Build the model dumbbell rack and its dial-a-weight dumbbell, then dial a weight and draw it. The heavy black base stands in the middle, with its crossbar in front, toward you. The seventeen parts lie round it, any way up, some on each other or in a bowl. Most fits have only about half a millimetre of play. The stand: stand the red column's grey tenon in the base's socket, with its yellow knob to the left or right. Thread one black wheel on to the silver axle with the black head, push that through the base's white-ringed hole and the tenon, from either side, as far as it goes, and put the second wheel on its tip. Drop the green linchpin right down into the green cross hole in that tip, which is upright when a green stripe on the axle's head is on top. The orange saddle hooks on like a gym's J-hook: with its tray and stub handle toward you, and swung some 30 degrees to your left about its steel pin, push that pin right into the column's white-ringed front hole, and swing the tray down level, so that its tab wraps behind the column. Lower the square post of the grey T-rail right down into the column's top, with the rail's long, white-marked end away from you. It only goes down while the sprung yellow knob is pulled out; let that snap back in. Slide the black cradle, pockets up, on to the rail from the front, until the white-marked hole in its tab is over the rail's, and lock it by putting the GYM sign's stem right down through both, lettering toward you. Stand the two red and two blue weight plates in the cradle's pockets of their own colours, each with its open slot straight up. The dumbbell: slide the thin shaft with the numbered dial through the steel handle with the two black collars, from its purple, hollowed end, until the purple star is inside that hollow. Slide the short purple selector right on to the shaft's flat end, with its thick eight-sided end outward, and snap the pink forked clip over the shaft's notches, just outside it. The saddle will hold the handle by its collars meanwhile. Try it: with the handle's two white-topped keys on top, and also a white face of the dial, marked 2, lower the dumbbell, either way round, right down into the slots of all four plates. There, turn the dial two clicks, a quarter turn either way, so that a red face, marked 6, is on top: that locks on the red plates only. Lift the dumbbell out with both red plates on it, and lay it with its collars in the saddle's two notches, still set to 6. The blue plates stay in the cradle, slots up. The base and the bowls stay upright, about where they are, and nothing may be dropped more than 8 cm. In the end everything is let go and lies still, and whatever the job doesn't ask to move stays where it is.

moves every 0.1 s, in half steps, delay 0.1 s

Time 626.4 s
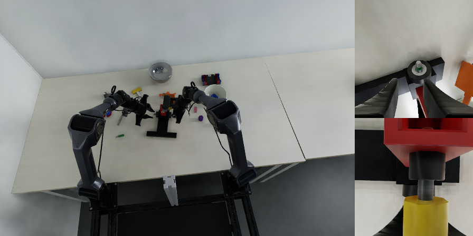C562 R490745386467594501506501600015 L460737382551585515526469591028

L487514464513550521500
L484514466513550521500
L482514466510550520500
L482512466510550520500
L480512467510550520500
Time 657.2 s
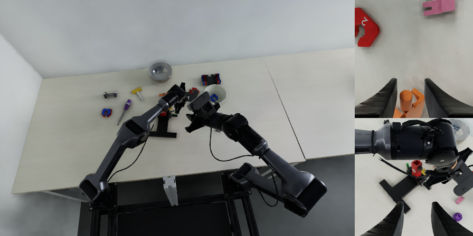C562 R510677351447565554573503568029 L500737405508591541479541411030

L497498510
L497498510
L498498505
hold
hold
hold
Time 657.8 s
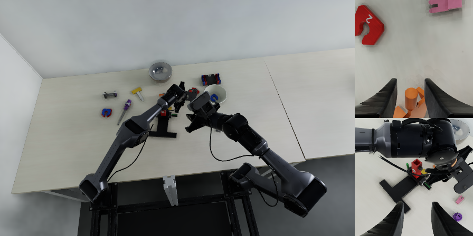C562 R510677351447565554573503568029 L500736406509590542480543412030

hold
L499502498498500501469
L500500500498500501469
L500500500498500501484
L499500498499500503487
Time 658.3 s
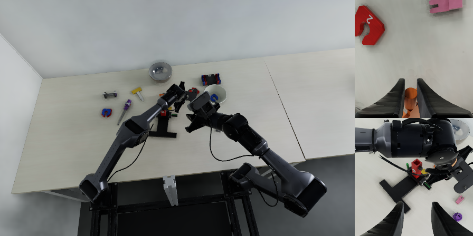C562 R510677351447565554573503568029 L500736407510590542480543412013

L497500499499500503487
L497500499499500503487
hold
hold
hold
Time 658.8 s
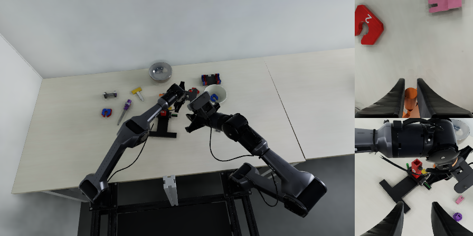C562 R510677351447565554573503568029 L500736406509591541480542412013

hold
hold
L500484500
L500468500
L500456500
L501452497
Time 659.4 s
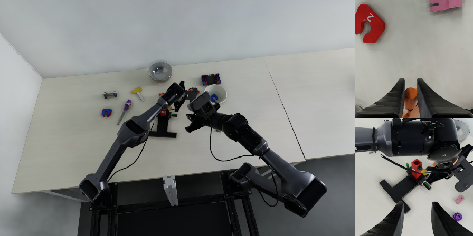C562 R510677351447565554573503568029 L499734407508591541480542411013

L492448490504506498490
L482446483506510500490
L476440479511516500490
L479430481516518496490
L476430478519520494490
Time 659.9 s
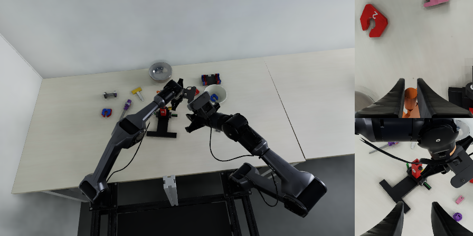C562 R510677351447565554573503568029 L496725402509591541474542413013

L472432475520520496490
L469436467522522495490
L468438464524524495490
L466440460527526493490
L467442457531526492490
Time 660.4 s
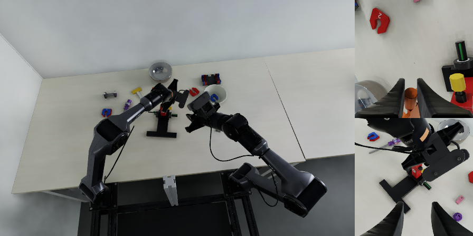C562 R510677351447565554573503568029 L489714394517586548463551422013

L468444453535528490490
L471444449537530489490
L474446446540530488490
L477446445543532489490
L482448447544530486490
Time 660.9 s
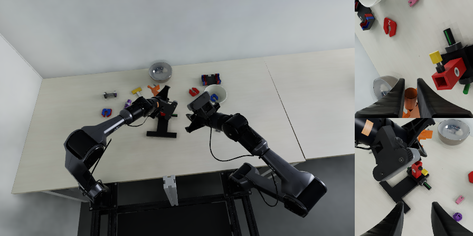C562 R510677351447565554573503568029 L482705383532574560453567442013

L487448447544530486490
L492450449546528485490
L497450450546528485490
R477486512490498508500 L500450452546528485490
R453472523478498515500 L503450454545526484490
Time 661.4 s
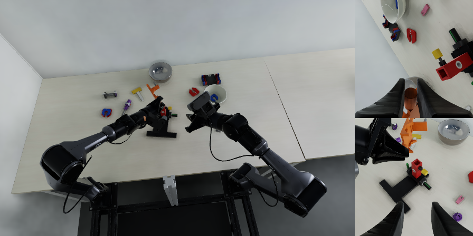C562 R509676351446565554573503568029 L478698371551551569450583475013

R456472520479498513500 L504460468533518486490
R450482521474494515540 L508460467534518488490
R444492521468490517540 L506460463538518487490
R436492524464488523540 L509458458543520484490
R433494526463486526521 L509456458546522481490
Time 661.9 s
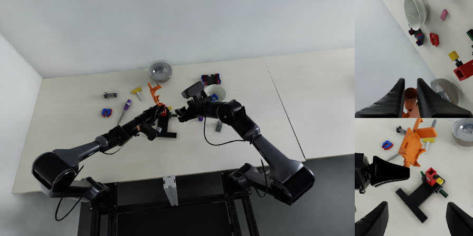C562 R499672357437566540569525568075 L479693364563532571453588502013

R437498526463486526509 L511460463548520480490
R442500526464486528500 L513466464548520480490
R447502528465488532500 L512478476533514486490
R452502531468488533500 L507484484518508491490
R468500522478490524500 L503488490508504494490
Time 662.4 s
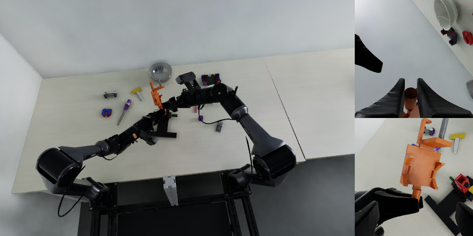C562 R489673363424561522559550564083 L481688359572509569463589527013

R474500521481492523500 L501494493505504496490
R476500521481492523500 L501496493
R479500522481494523500 L501498493
R482500520483494522500 L502498495
R487498516486496519500 L500498496
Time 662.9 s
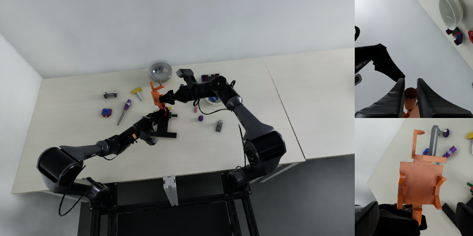C562 R484675369415551513549567556083 L481687359574506568465588531013

R489498515488496518500
R491498515489496515500
R493498514491496515500
R493498514491496515500
R492496507494496511500
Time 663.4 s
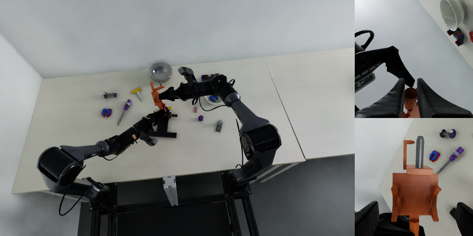C562 R483677372411545510543575551083 L481687358574506567465588531013

R494494502495496509500
R496492500499496507500
R496492500499496507500
R496492500498496505500
R497494497498496505500
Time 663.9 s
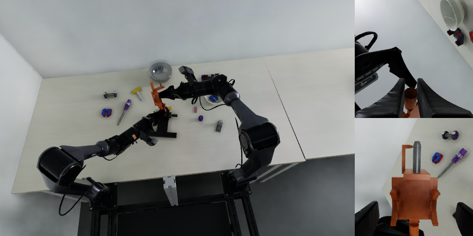C562 R483677373410542510541576550083 L481687358574506567465589531013

R497496499
R497496499
R500496500
hold
hold
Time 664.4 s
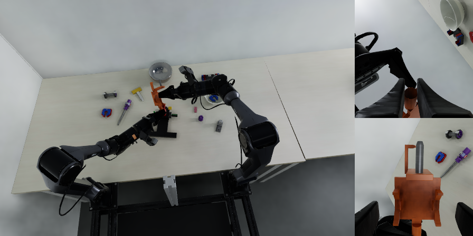C562 R483676373409541508539578550083 L481687358574506567465589531013

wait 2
R481506501
R468510502
R461514505502500499500
R469512504
R474510506
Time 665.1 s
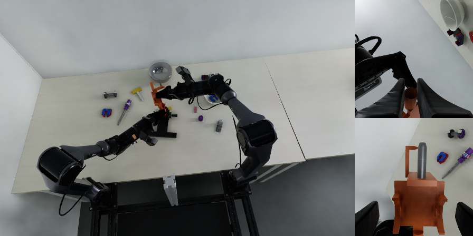C562 R479677373409541507538578550083 L481687358574506567465589531013

R478510505
R478508505
R484506504
R484506504
R483508505
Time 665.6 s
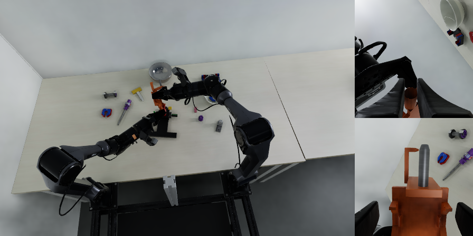C562 R475679373409541507538578550083 L481687358574506567465589531013

R480508504
R482508503
R486506503
R493502503
R495502504
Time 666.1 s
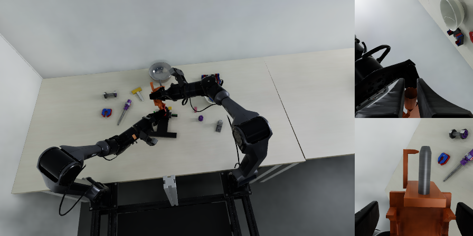C562 R473680373409541507539578550083 L481687358574506567465589531013

R494502502
R496502502
hold
hold
R500500500500500500460
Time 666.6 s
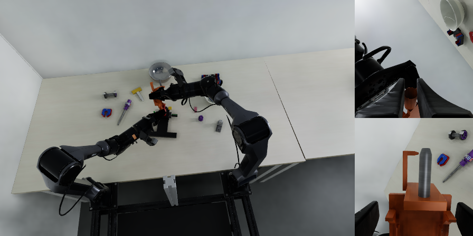C562 R472680374409541508539577550083 L481687358574506567465589531013

R500500500500500500460
R500500500500500500460
R499500498500498500460
R499500498500498500460
R499500498500498500460
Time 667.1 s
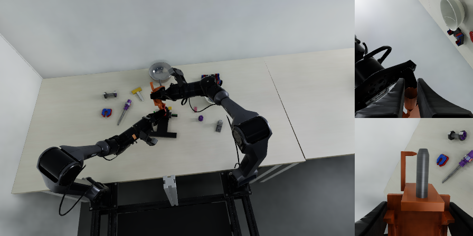C562 R472680374409541508539577550063 L481687358574506567465589531014

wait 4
L501500502498500501516
L501500502498500501516
L501500502498500501513
hold
hold
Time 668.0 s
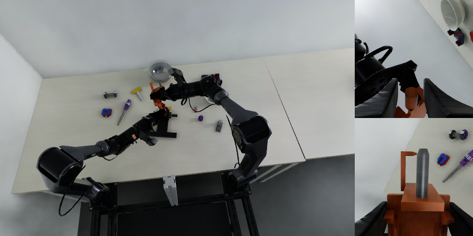C562 R472680374409541507539577550063 L481687358574506567465589530028

hold
hold
hold
hold
L482500483
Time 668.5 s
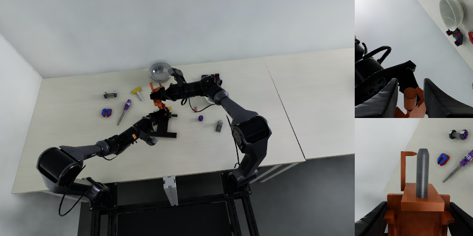C562 R472680374409541507539577550063 L481687359574506567465589530029

L466498469
L454502456
L452506451
L467510472485502489500
L481512495472504479500
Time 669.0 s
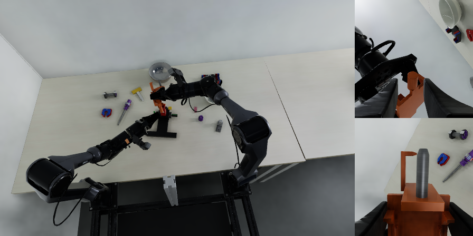C562 R472680374409541507539577551063 L474686353573506568465589530029

L491510510463506472500
L495510513460506471500
L496510517458506472500
L494512518457506470500
L490514517456504471500
